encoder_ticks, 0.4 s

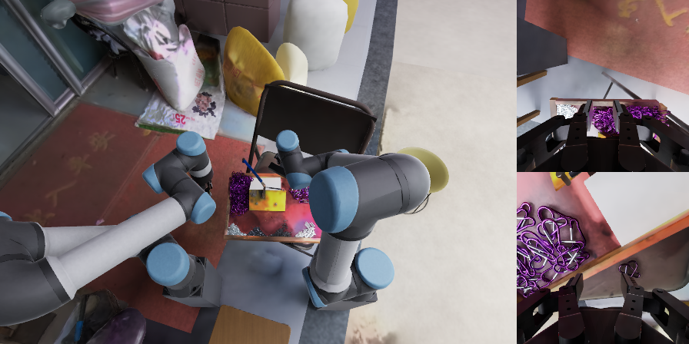R joints -164 -77 128 -150 -100 -133, 436 -91 67, 20 -13 -97, 53 85 0, 47. L joints -223 -119 140 -111 -90 -134, 281 229 172, 0 0 -100, 100 2 0, 26. Camera -176 13 1062, 52 3 -86, 2 -100 -2
181,1174,3505,337,911,534,47,-491,692,3636,791,1022,523,26

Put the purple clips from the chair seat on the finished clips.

182,1205,3498,275,930,374,53,-491,692,3636,791,1022,523,26
